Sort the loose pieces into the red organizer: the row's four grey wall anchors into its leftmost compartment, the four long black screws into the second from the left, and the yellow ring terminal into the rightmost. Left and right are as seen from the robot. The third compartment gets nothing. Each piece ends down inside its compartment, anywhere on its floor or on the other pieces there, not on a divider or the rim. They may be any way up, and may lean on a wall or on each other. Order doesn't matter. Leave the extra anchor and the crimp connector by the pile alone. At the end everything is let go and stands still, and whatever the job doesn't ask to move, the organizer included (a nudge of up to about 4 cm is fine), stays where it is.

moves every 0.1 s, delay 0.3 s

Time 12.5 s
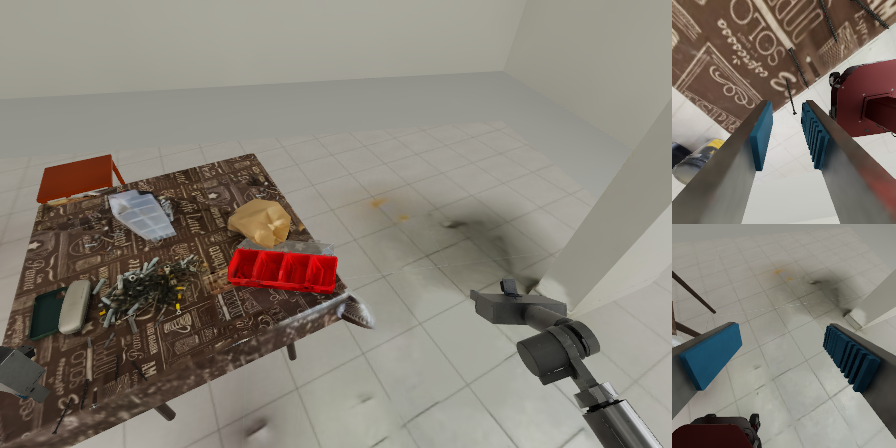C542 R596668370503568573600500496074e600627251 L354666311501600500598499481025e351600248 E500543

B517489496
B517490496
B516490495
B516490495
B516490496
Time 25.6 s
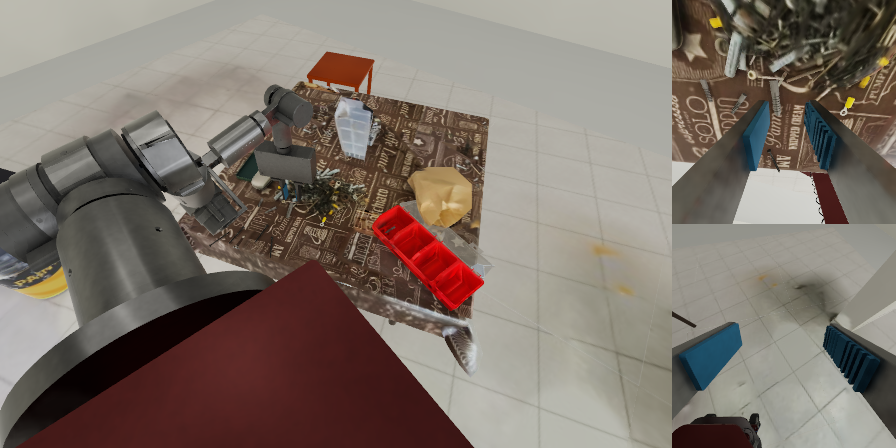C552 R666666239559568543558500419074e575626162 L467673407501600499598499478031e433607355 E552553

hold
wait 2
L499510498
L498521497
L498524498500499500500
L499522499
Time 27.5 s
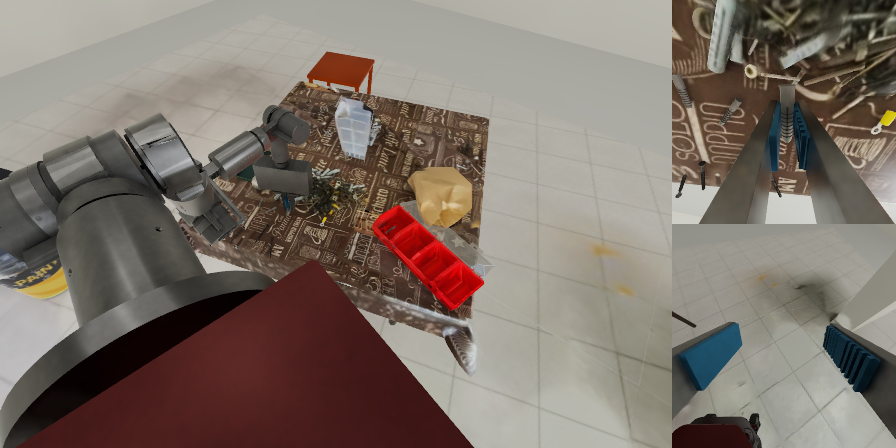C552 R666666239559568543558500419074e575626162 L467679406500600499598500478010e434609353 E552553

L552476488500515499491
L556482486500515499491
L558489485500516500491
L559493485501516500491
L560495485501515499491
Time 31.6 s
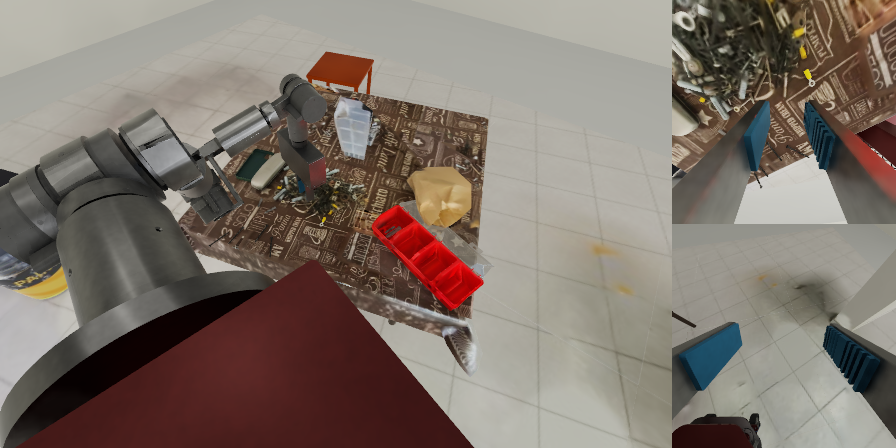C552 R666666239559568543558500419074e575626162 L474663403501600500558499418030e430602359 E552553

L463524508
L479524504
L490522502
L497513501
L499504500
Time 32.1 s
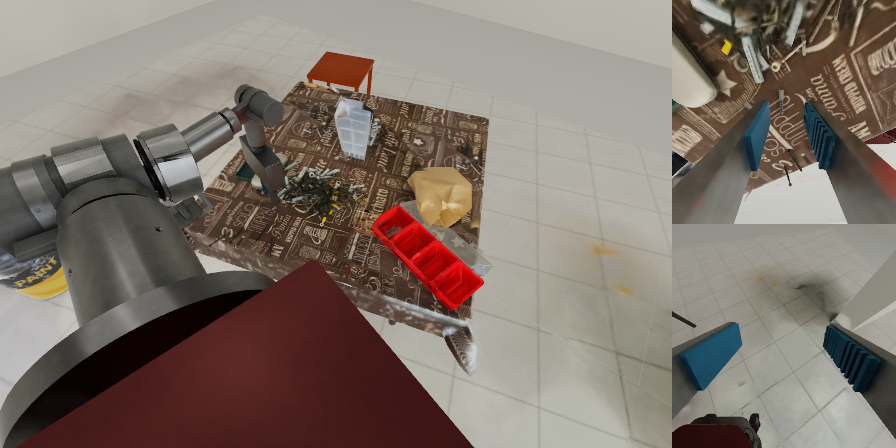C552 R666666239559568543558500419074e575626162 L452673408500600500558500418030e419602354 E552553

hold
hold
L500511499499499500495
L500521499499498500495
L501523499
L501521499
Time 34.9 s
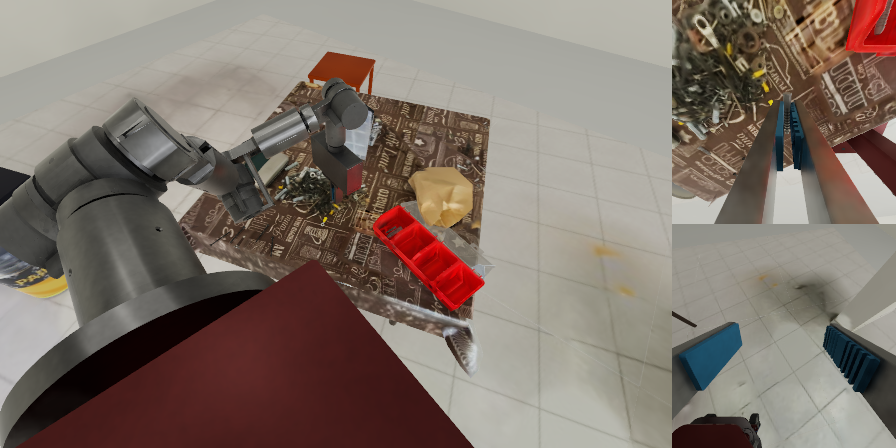C552 R666666239559568543558500419074e575626162 L506662395501600500559499419005e455602361 E552553

L554503489501501499496
L547507490
L532517494
L521524498
L508533501
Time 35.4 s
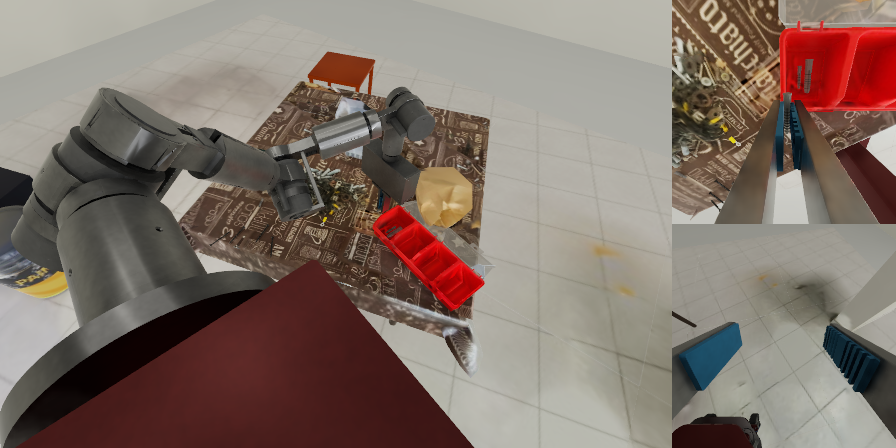C552 R666666239559568543558500419074e575626162 L535664388501600500558499418005e477597358 E552553

L501537503
L498528502
L499517501
L499508501500500500514
L500503500500500500512
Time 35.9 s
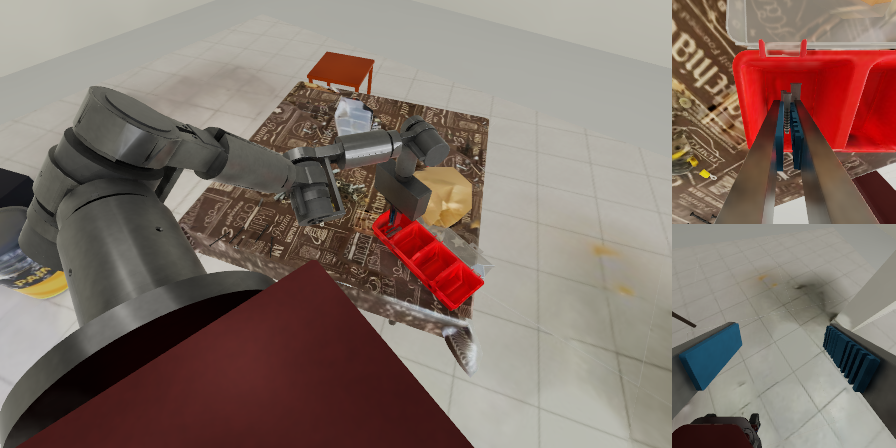C552 R666666239559568543558500419074e575626162 L540679388501600500559499419005e485595354 E552553

L500501500500500500506
hold
hold
hold
L501484499
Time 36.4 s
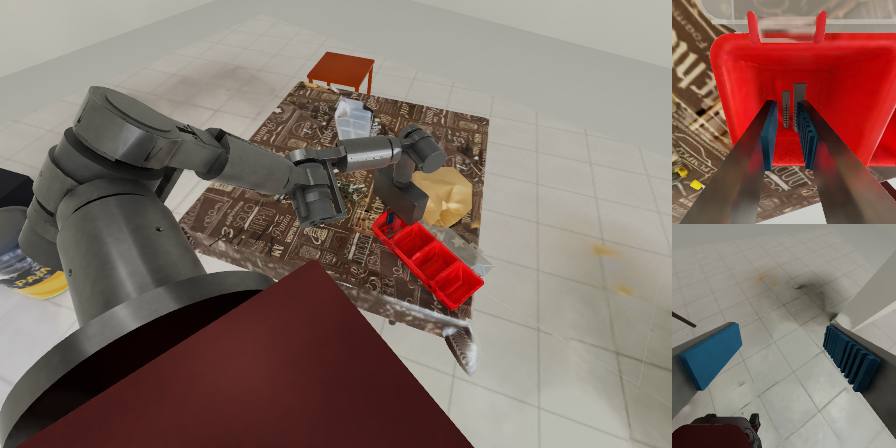C552 R666666239559568543558500419074e575626162 L540682388502600500559499419017e485595354 E552553

L502468497
L499462497500499500500
L494462499500498500500
L479472504500495500509
L466481508500492500509
L449492513500490501500
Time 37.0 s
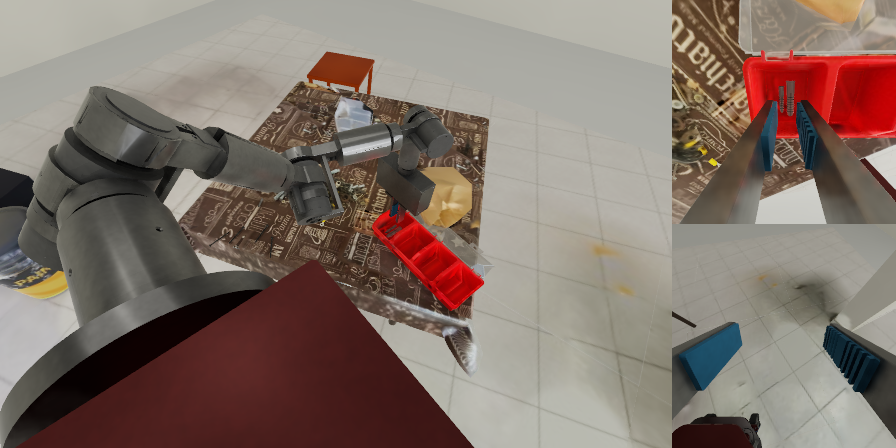C552 R666666239559568543558500419074e575626162 L540666387502600501559499419017e481596355 E552553

L440498517500488501500
L436501518499487501500
L437501518499487500500
L436501518500487500500
L436501518500488501500
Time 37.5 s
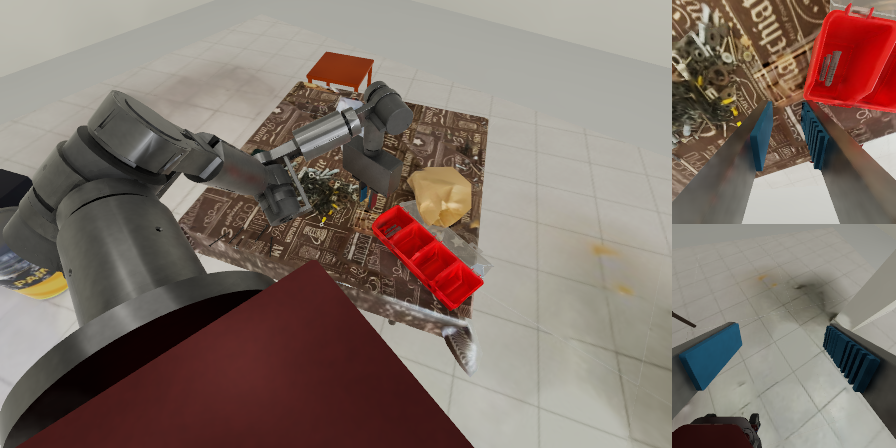C552 R666666239559568543558500419074e575626162 L514661395502600501573499431025e463602359 E552553

L436501518500488501500
L437501518500487500500
L437504518499487500500
L437505518499487501500
L438509517500487501500
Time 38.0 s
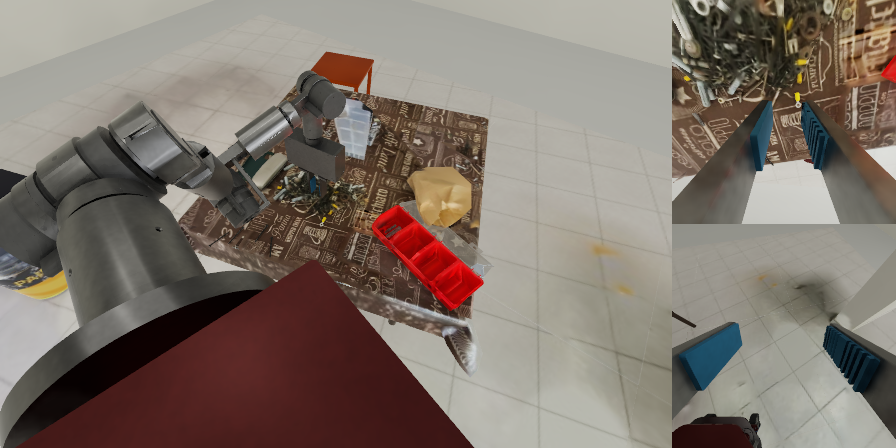C552 R666666239559568543558500419074e575626162 L481662405501600500587499451025e442605358 E552553

L439513517500487500500
L448520514500489500500
L458524512500490500500
L475525506500493500500
L489524503500495500500
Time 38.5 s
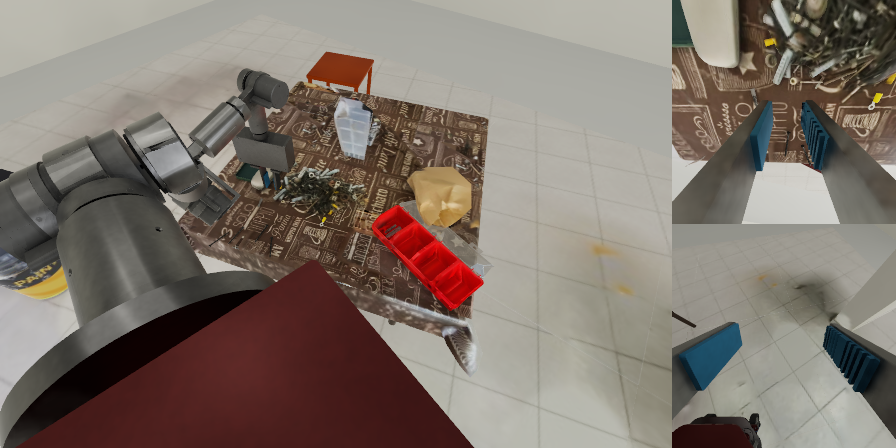C552 R666666239559568543558500419074e575626162 L450668414501600500596499472025e428604356 E552553

L497514501
L499503500
hold
hold
L498511499
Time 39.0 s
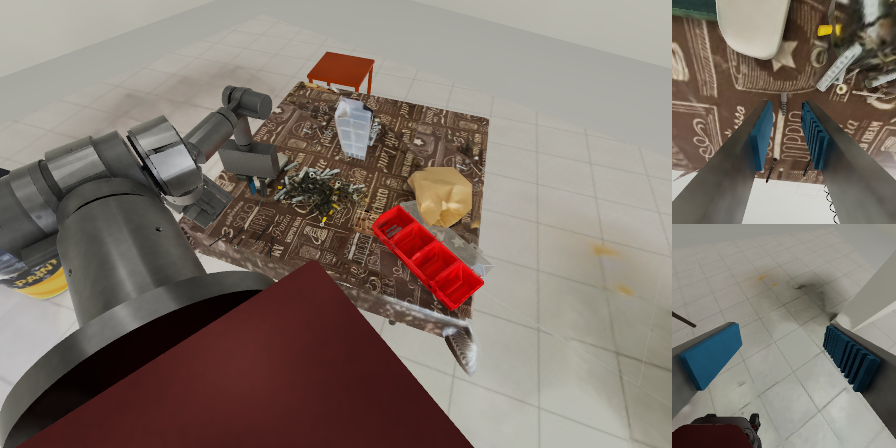C552 R666666239559568543558500419074e575626162 L443677416501600500598499479025e426605354 E552553

L496521498
L497524497
L499522499
L500514499500499500475
L501506500500499500475
hold
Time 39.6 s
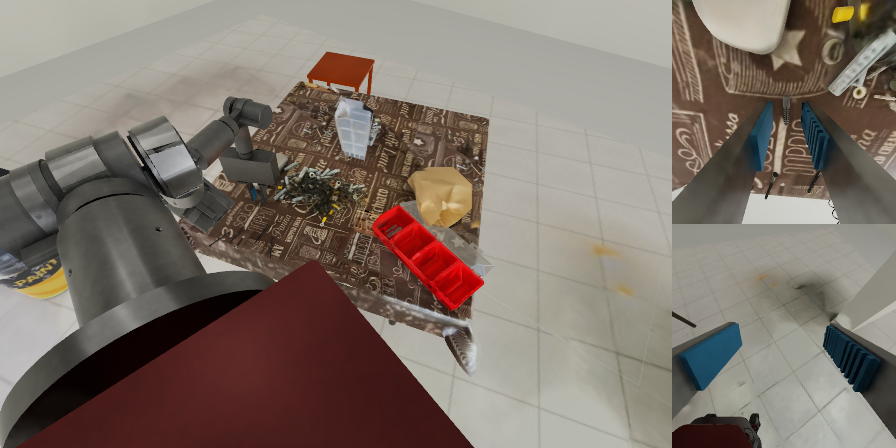C552 R666666239559568543558500419074e575626162 L442686415501600500598499479025e426606354 E552553

hold
hold
hold
L501487500500501500496
L502475500
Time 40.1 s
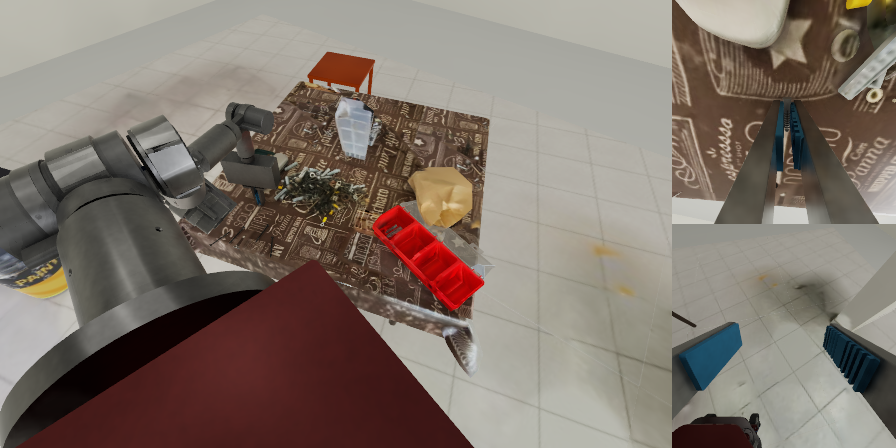C552 R666666239559568543558500419074e575626162 L442687416501600500598499480005e427606354 E552553

L511465496500505500496
L521459494500509500496
L536464490500511500496
L548469487500512500496
L556478484500512500496
L560485483501512500496
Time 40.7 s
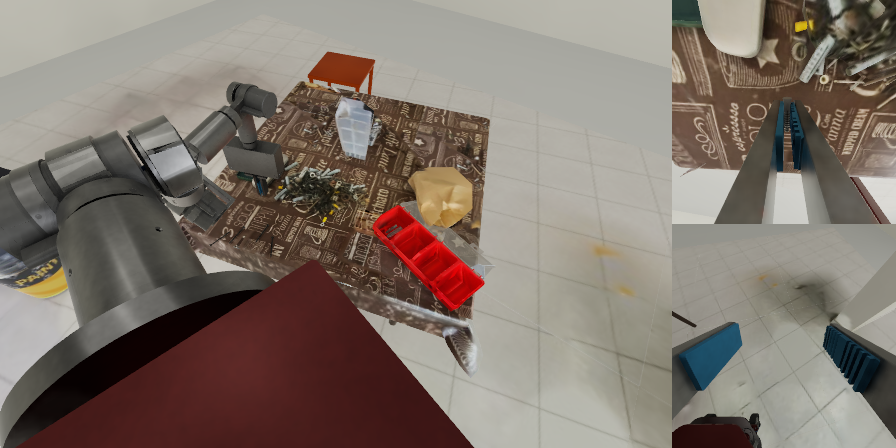C552 R666666239559568543558500419074e575626162 L451669413500600500595500468005e429605355 E552553

L562491483500513500496
L562495483500513500496
L562497483500513499496
L563499482500513499496
L563500482501512500496
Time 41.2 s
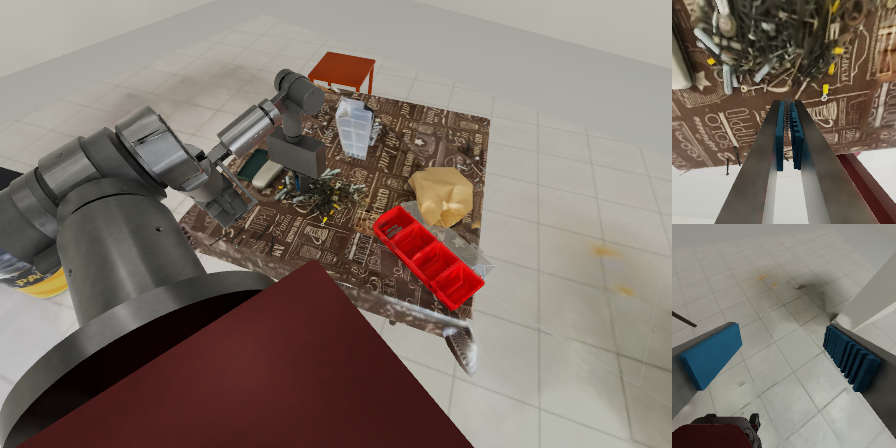C552 R666666239559568543558500419074e575626162 L482662404500600500585500447005e442605358 E552553

L563500483501512500496
L563499483500513500496
L563499482500513500496
L560501483501512499496
L558504484500512499496
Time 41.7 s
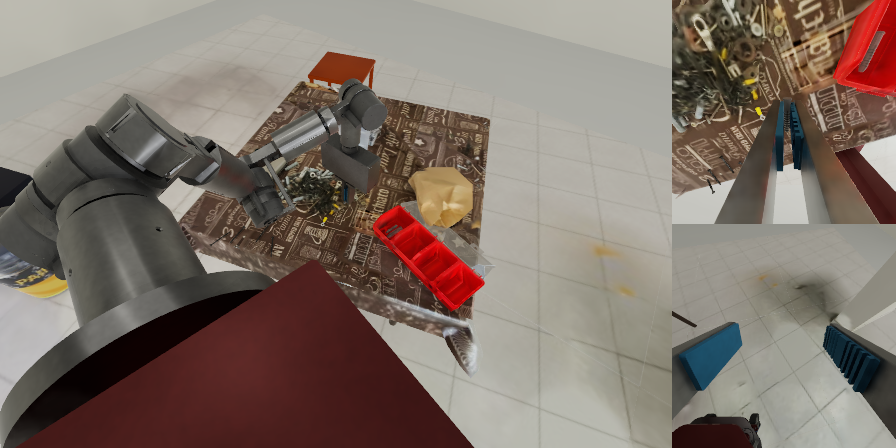C552 R666666239559568543558500419074e575626162 L515662394501600500571500429005e464602358 E552553

L544514487500508500496
L532522490501503500496
L517533493
L509539494
L503531496
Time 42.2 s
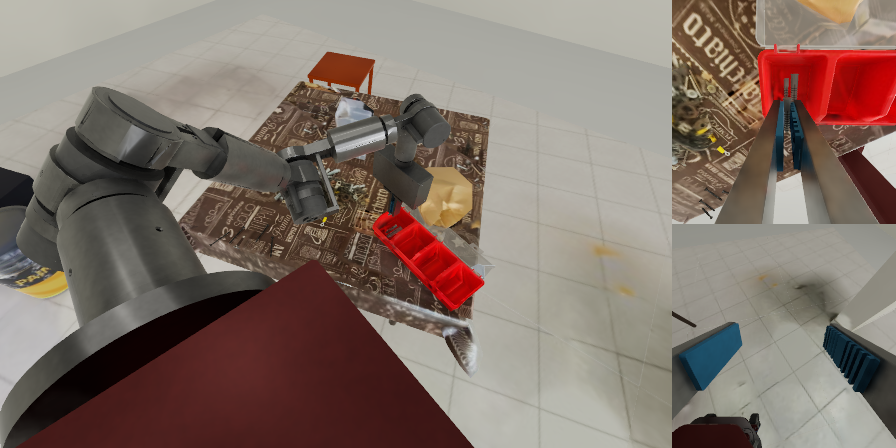C552 R666666238559568543558500419074e575626162 L540668386501600500559500419005e483596355 E552553

L502519497
L501509499500500500514
L500503500500500500512
L500501500500500500506
hold
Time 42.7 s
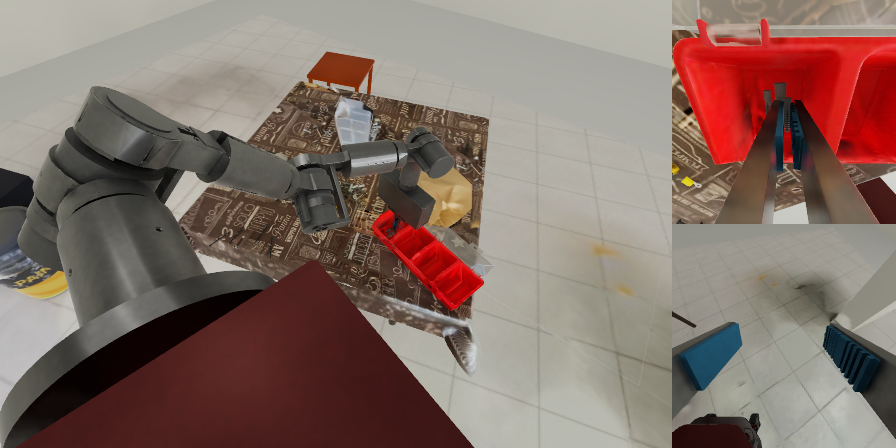C552 R666666239559568543558500419074e575626162 L543681384501600501559500419010e487596351 E552553

hold
hold
L499484502
L498469503
L493463503500498500500
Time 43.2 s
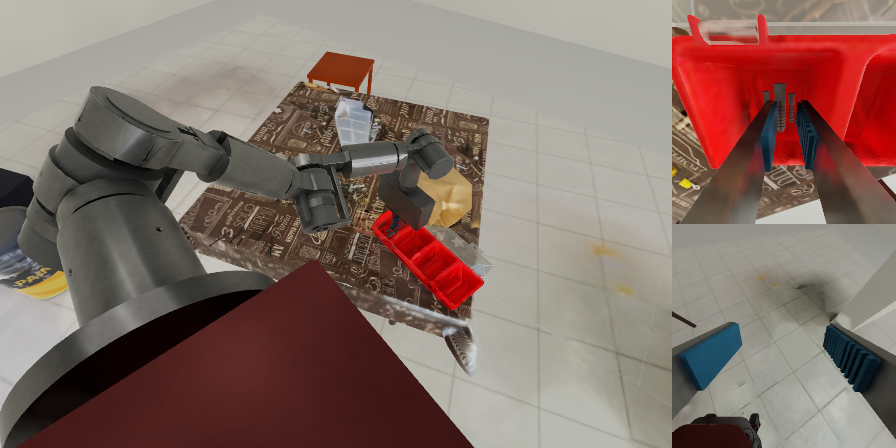C552 R666666239559568543558500419074e575626162 L543681385501600501559500419017e487596351 E552553

L488463503500496500500
L474472500499492500509
L462481497499488500509
L447492494500484501500
L439498493500482501500
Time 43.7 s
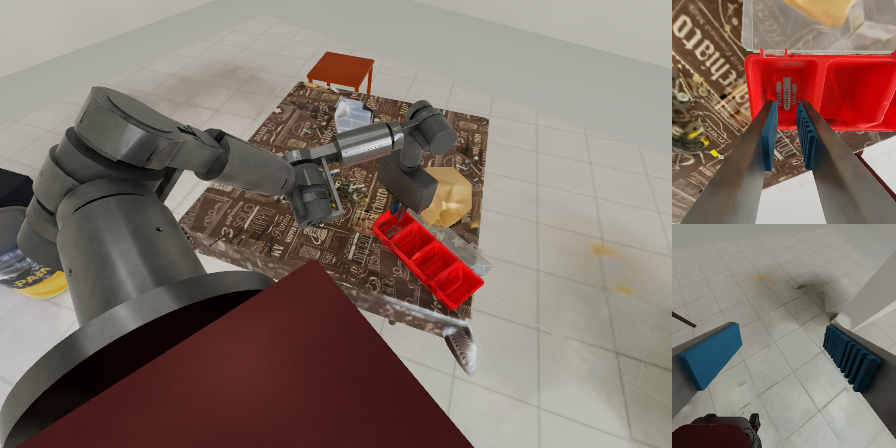C552 R666666238559568543558500419074e575626162 L538664385502600501563499422022e480599353 E552553

L435502492499481501500
L435502491499481500500
L435502491500481500500
L435502491500481501500
L436505491499481501500
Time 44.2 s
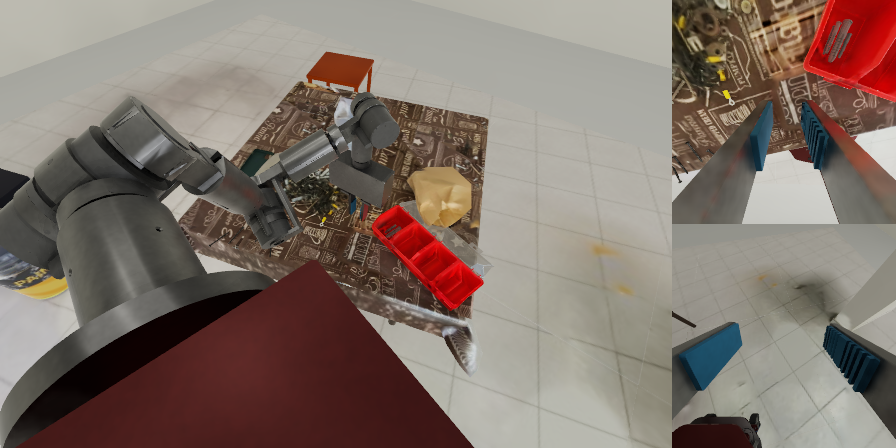C552 R666666239559568543558500419074e575626162 L507661382502600500584498447025e459611349 E552553

L436506491499481500500
L437510491500481500500
L438514491500481501500
L448520492499483501500
L459525493499485500500
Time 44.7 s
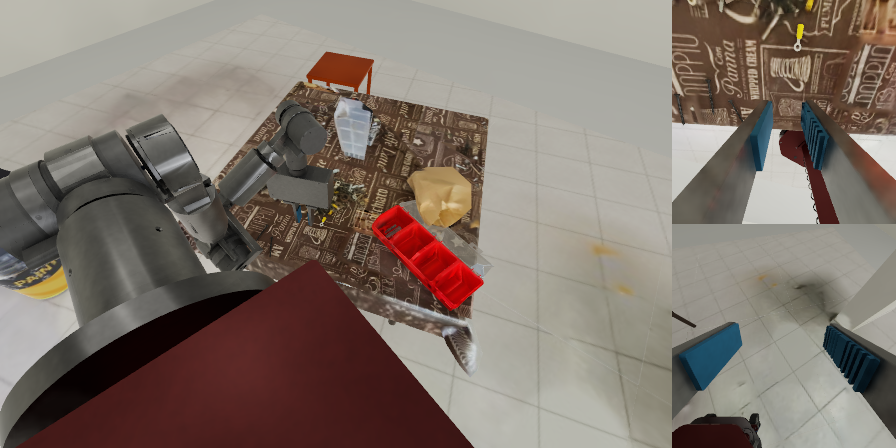C552 R666666239559568543558500419074e575626162 L473664378501600500598499479025e439620337 E552553

L476526496500490500500e494507474
L489524498500493501500e503506481
L497513498500496500500
L499503499
hold
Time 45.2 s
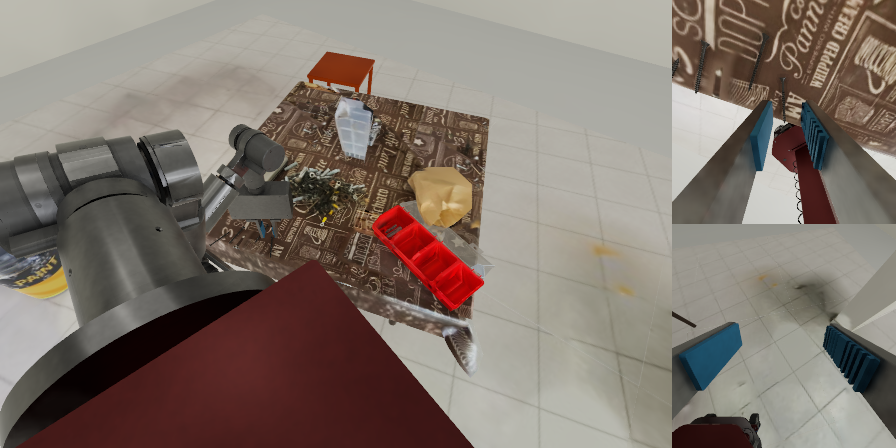C552 R666666239559568543558500419074e575626162 L456676376501600500600499502025e429623324 E552553

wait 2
L499511500
L498522500
L498524499
L500522499
L500513499500499500475
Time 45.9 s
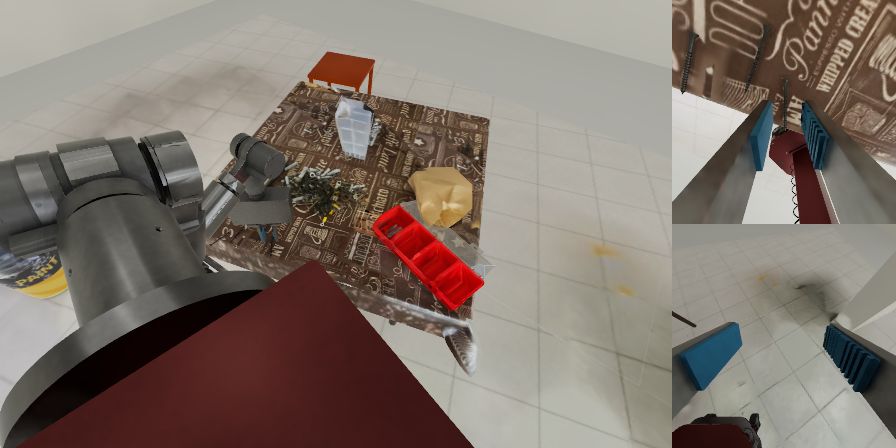C552 R666666239559568543558500419074e575626162 L455681376501600500600499504025e429624322 E552553

L500505499500500500475
hold
L500501500500500500495
L500501500500500500495
hold
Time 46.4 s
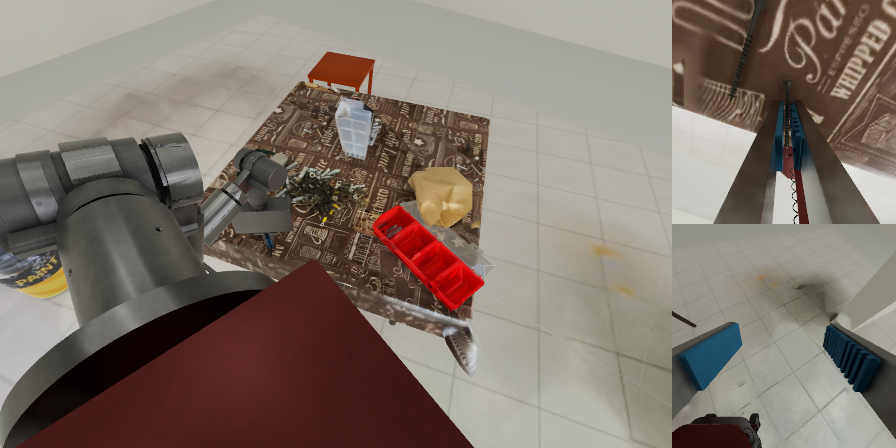C552 R666666239559568543558500419074e575626162 L455687376501600500600499505006e429624321 E552553

L501488500
L502475501500502500495
L512465500500507500495
L522459500500512500495
L538463500500515500495
L549469500501516500495
L558477500501517499495e541497522
L561484499501517499495e545495519
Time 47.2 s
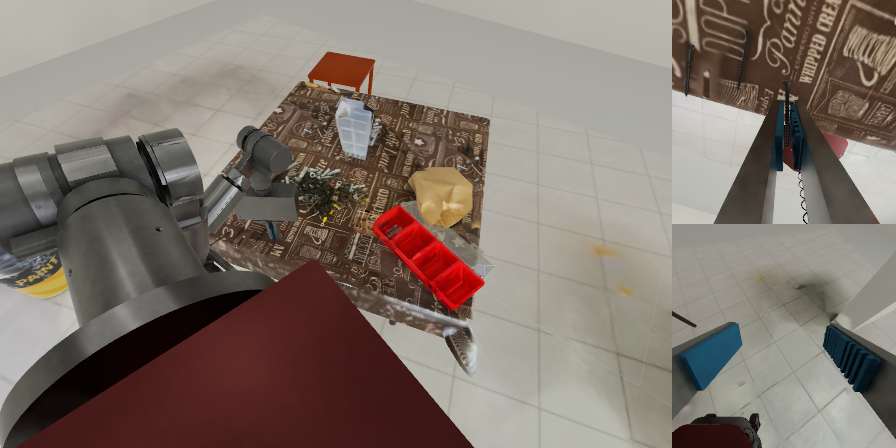C552 R666666239559568543558500419074e575626162 L464670375500600499599500489006e435623328 E552553

L564490498500517499495
L564494499500517500495
L565496499501517500495
L565498499501517499495
L564499499501517499495
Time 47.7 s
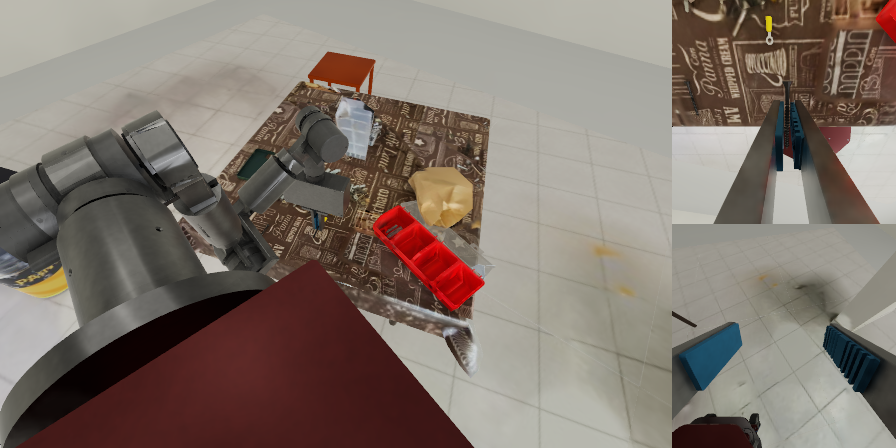C552 R666666239559568543558500419074e575626162 L496662374501600500591499459006e454619339 E552553

L564499498501517500495
L565499498500517500495
L565498498500517499495
L558503499501515499495
L551508499501514499495
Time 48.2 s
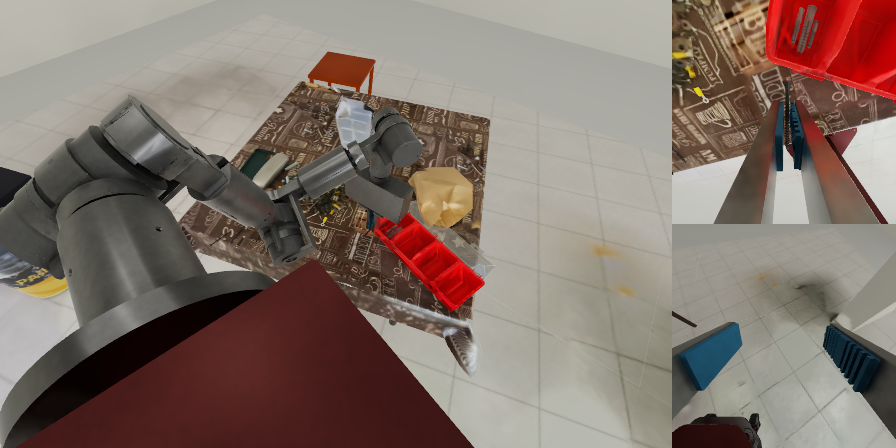C552 R666666239559568543558500419074e575626162 L530662373501600501574500433006e475609345 E552553

L535519499500509500495
L523528500500504500495
L511537500
L504541500
L500531500
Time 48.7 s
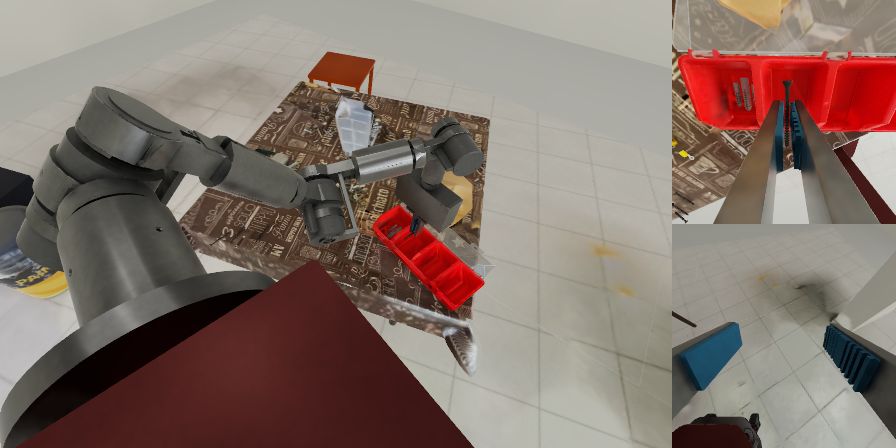C552 R666666239559568543558500419074e575626162 L552671372501600500559500419006e492597345 E552553

L500519500
L501509500500500500514
L501503500500500500511
L501500500500500500506
hold
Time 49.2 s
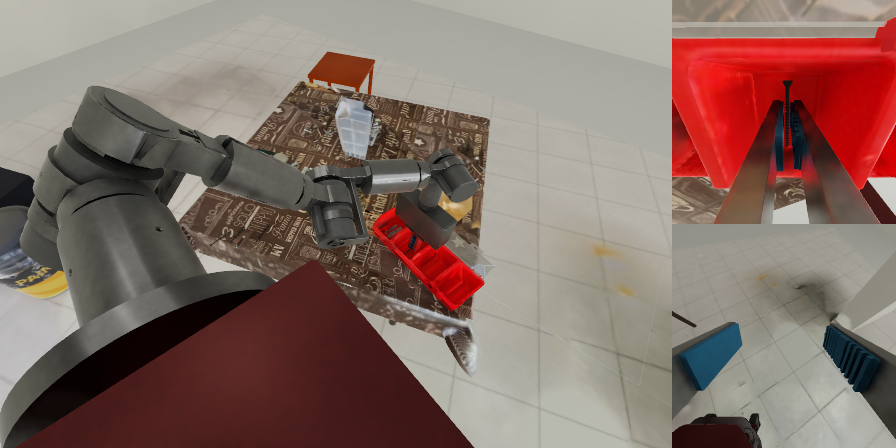C552 R666666239559568543558500419074e575626162 L553684372501600500559499419010e496595343 E552553

hold
hold
L500485500
L499470500
L498461499
L494457500
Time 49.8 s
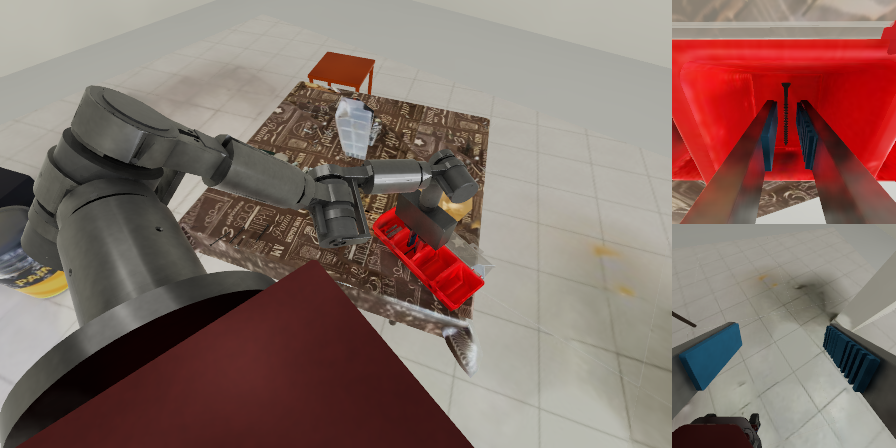C552 R666666239559568543558500419074e575626162 L554682371502600500557499418017e495595343 E552553

L483466502500497500500
L473476504500495500500
L456488505500494500509
L445495507500493500509
L438501508499492501500
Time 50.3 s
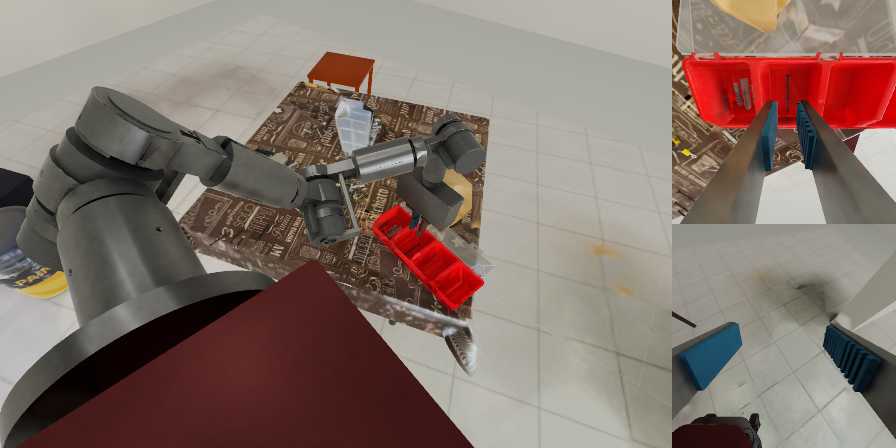C552 R666666239559568543558500419074e575626162 L548663372502600501560499420017e487600346 E552553

L437501508499492501500
L437501508500492501500
L437501509500492501500
L437502509500492501500
L437501508500492500500
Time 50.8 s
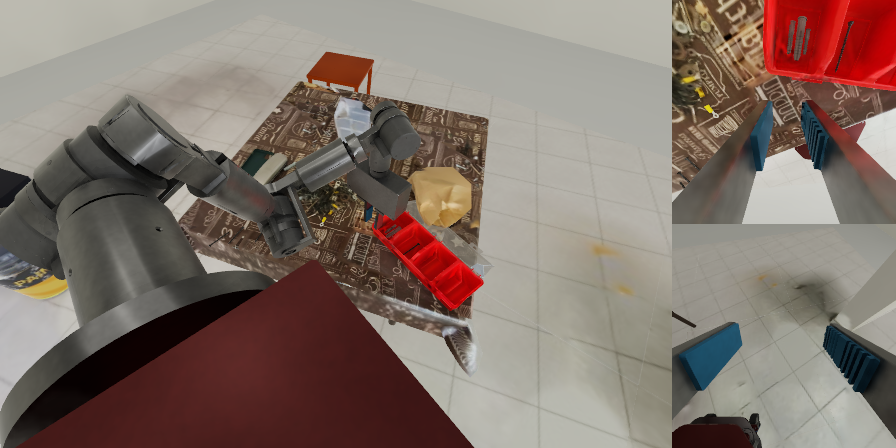C552 R666666239559568543558500419074e575626162 L517661377502600501571499429025e466611347 E552553

L437501508499493500500
L437502508499492501500
L438504508500492501500
L438506508500492501500
L439511508500492500500
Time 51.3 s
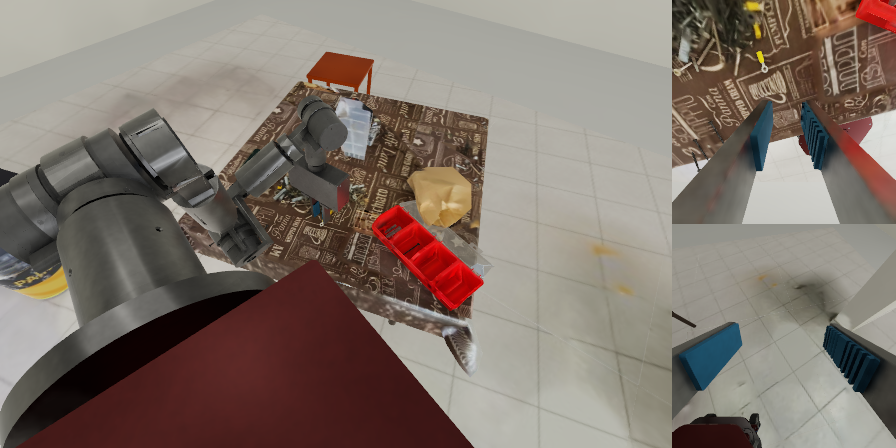C552 R666666239559568543558500419074e575626162 L484662382501600500581499441025e443617344 E552553

L440514507500492500500
L450520506500493501500e478503481
L461524505500494501500e486503482
L477524502499495500500
L489523500499497500500
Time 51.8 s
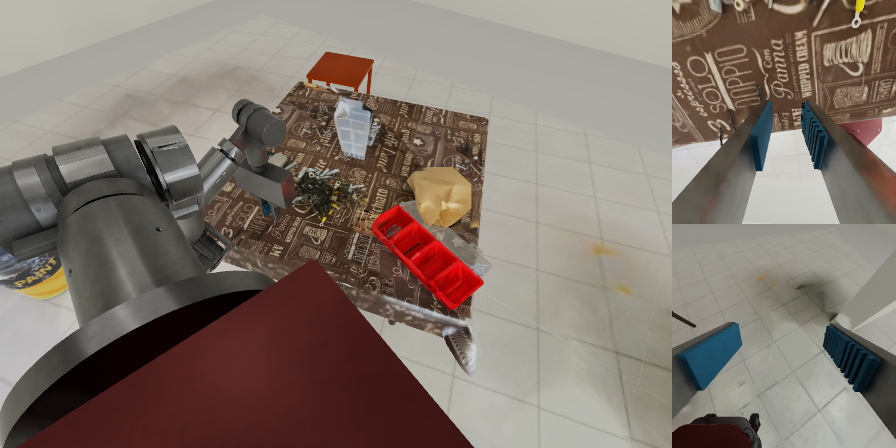C552 R666666239559568543558500419074e575626162 L453668386501600500588500452025e426618336 E552553

L497513500
L499503500
hold
hold
L500511498
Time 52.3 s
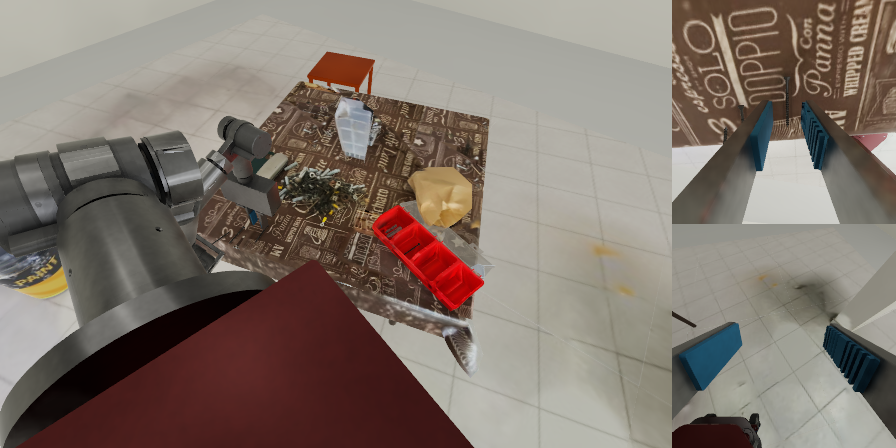C552 R666666239559568543558500419074e575626162 L447677387500600499590499457025e422619331 E552553

L499521497501499500500
L499523497
L500522499
L500514499500500500475
L500506499500500500475
L500501500500500500495
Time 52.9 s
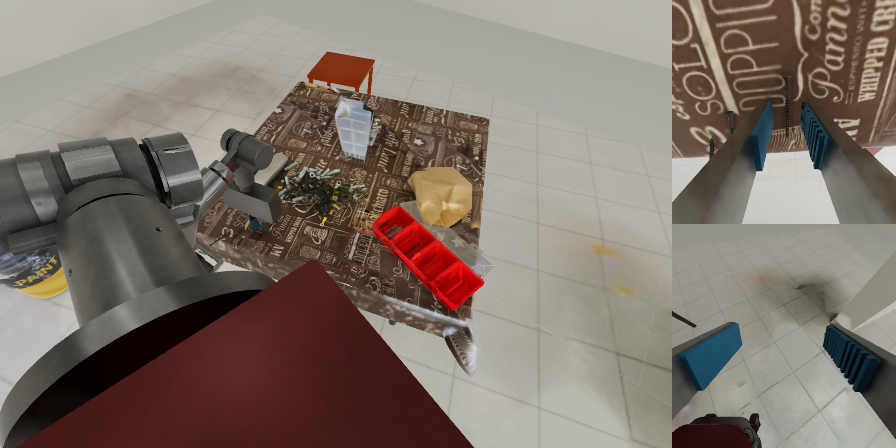C552 R666666239559568543558500419074e575626162 L447685386501600500590499457025e422620329 E552553

L500500500500500500495
L500501500500500500495
hold
L501488500
L502476500500501500495
L510467499500504500495
L519461498500505500495
L534463497500506500495
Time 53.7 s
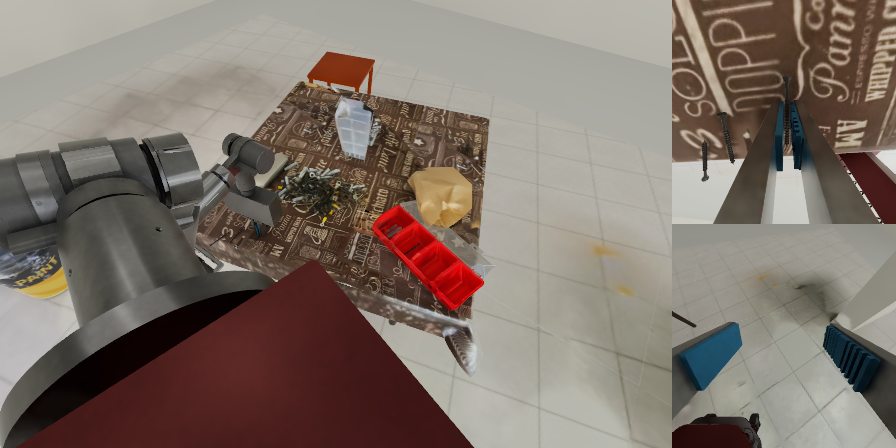C552 R666666239559568543558500419074e575626162 L447683385500600500590500456006e424620330 E552553

L546468495500508500495
L555477494500508499495
L559483493500508499495
L561489493501508500495
L561493493501508500495
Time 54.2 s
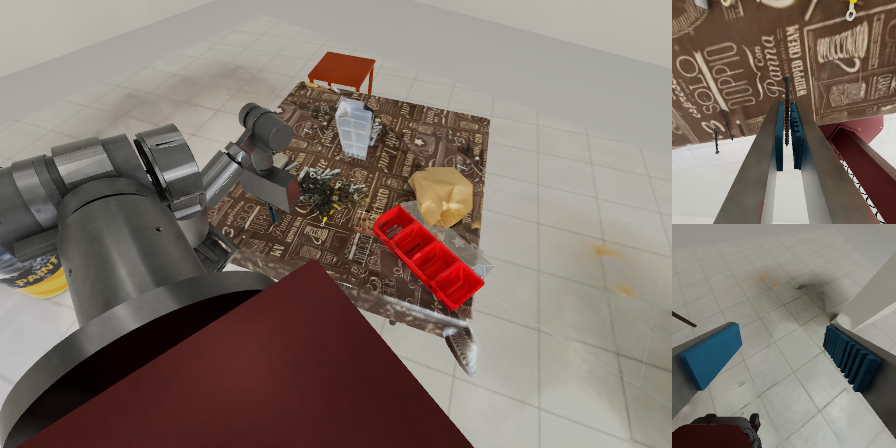C552 R666666239559568543558500419074e575626162 L466665383500600500584500446006e433618338 E552553

L562496492500509499496
L562498492500509499495
L563499493500508500495e546492504
L563499492500508500495e547489503
L563498492501508499495
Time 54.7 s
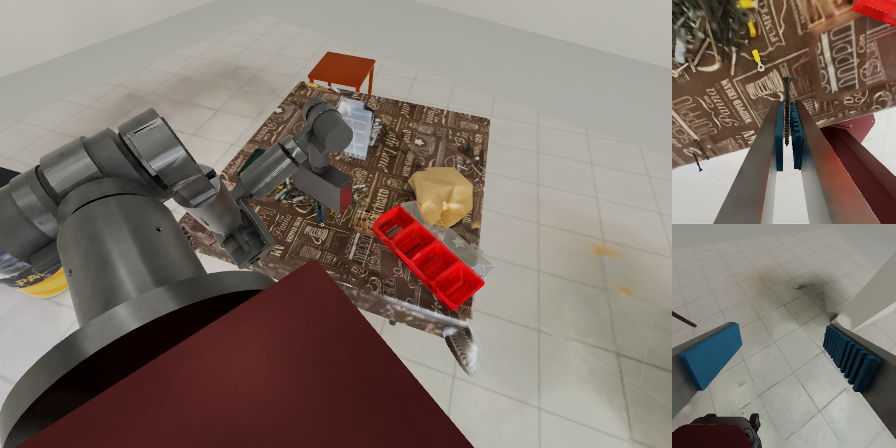C552 R666666239559568543558500419074e575626162 L498662379501600500575499434006e454616345 E552553

L562499492501508499495
L562499492500508500495
L562498493500508500495
L554503494501507499495
L546509495501506499495
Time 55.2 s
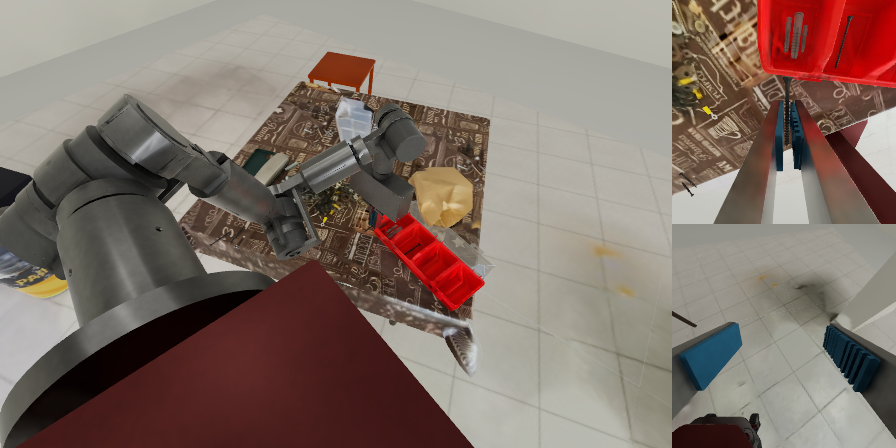C552 R666666239559568543558500419074e575626162 L531662374501600499565499424006e477608346 E552553

L530520498500503500495
L519527501
L507535502
L501538503
L498529502
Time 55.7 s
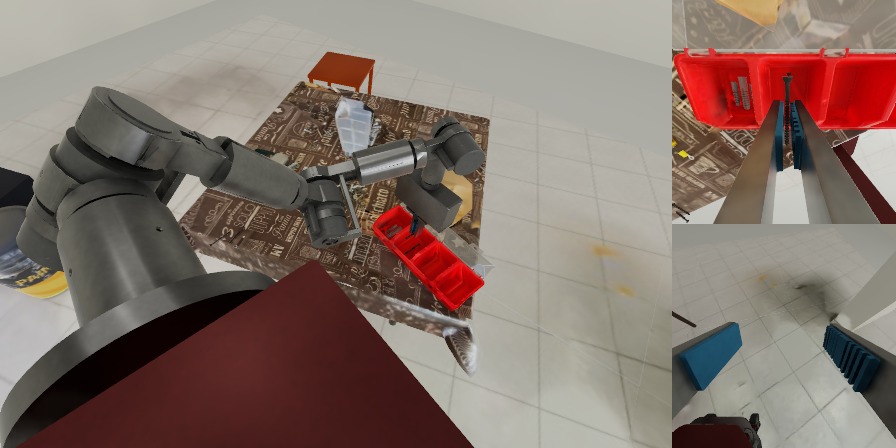C552 R666666238559568543558500419074e575626162 L551670372501600500559499419006e492597345 E552553

L499517501
L500508501500500500514
L500503500500500500511
L501500500500501500506
hold
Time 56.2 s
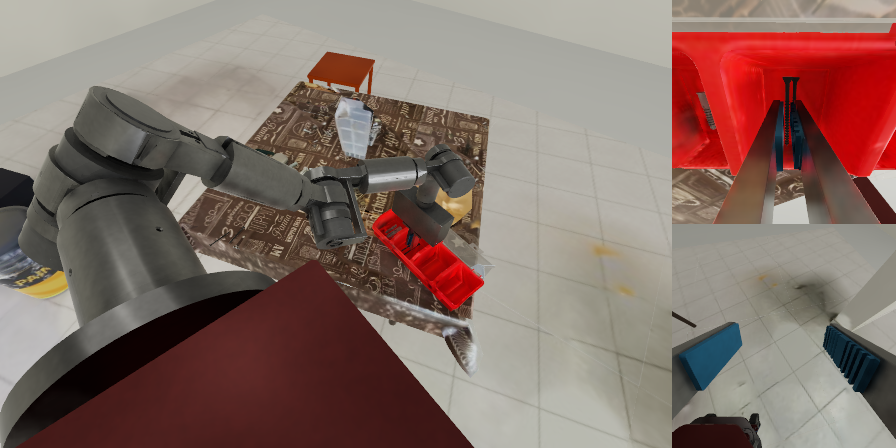C552 R666666239559568543558500419074e575626162 L551683373501600500559499419010e494596343 E552553

hold
hold
hold
L501485499
L501469498
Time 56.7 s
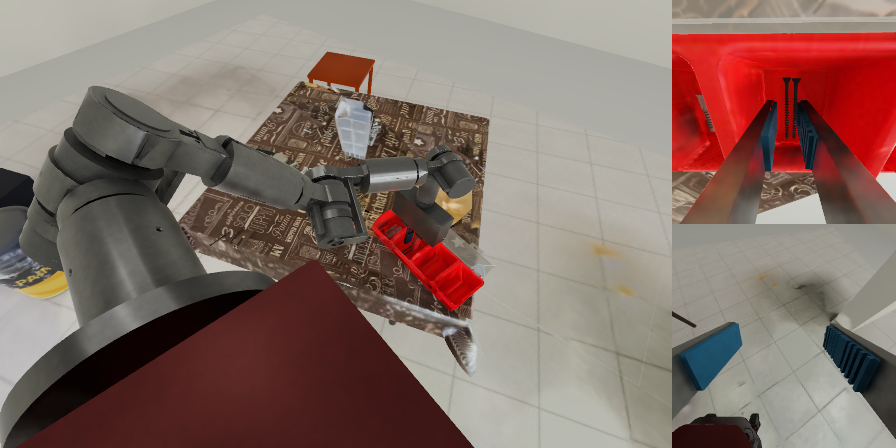C552 R666666239559568543558500419074e575626162 L551683373501600500558500419017e494596344 E552553

L499462497
L496460497
L483469498500499500500
L471478500
L453490503500498501509
L443496504500497500509
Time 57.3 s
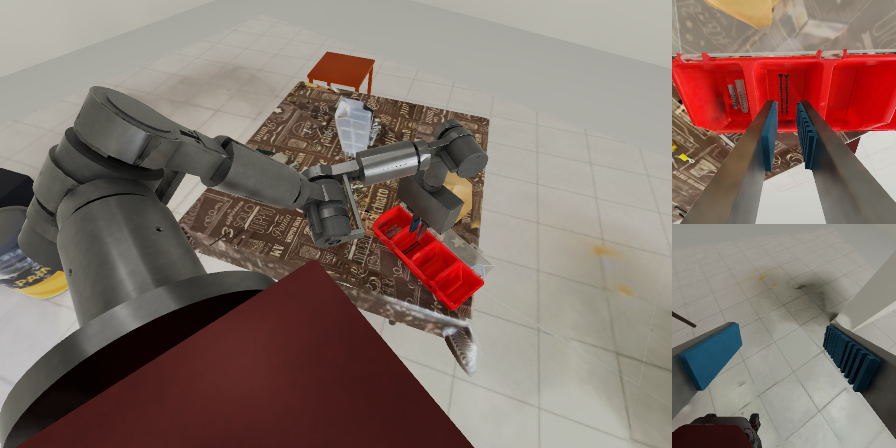C552 R666666238559568543558500419074e575626162 L550664372502600501557499418017e489599345 E552553

L437501504
L437502505500498501500
L437502505500497501500
L437502504
L436501504499498501500
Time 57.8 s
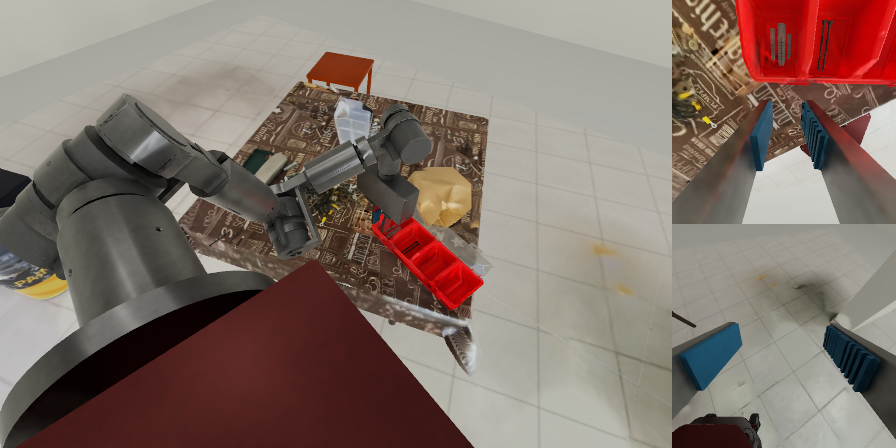C552 R666666239559568543558500419074e575626162 L521661374502600501561499421025e469611346 E552553

L436501505
L437501505500498500500
L437501505500497500500
L436501504
L437501504500498501500e463502481
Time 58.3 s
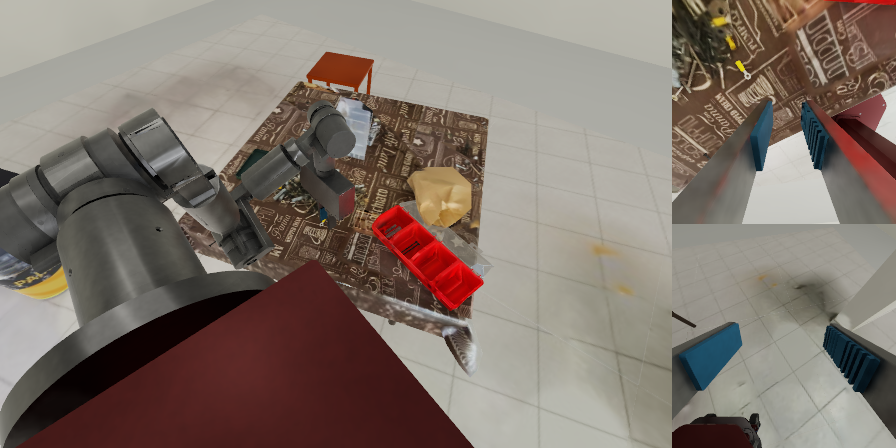C552 R666666239559568543558500419074e575626162 L488662377502600500563499423025e445617343 E552553

L437501505500497501500e467501480
L437502504500497500500
L437504504500497500500
L438505504500497500500
L439510505
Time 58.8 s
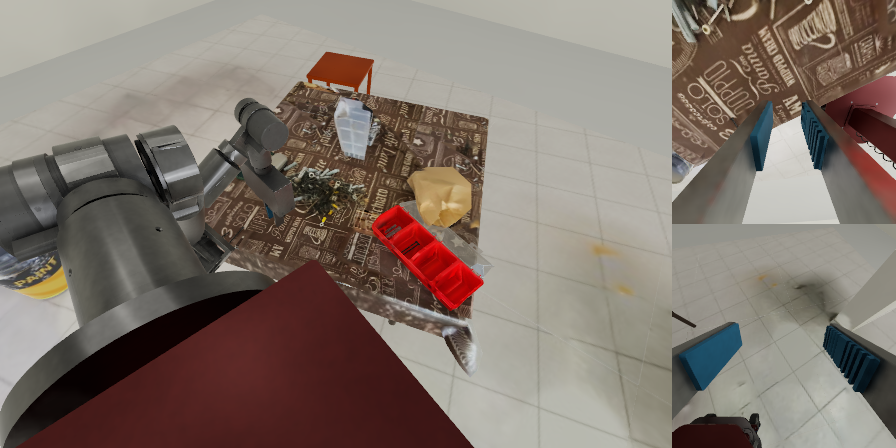C552 R666666239559568543558500419074e575626162 L455662380501600500566499425025e424617335 E552553

L439514504500497501500
L450520503500497501500
L462524502
L478524501499498500500
L490522500
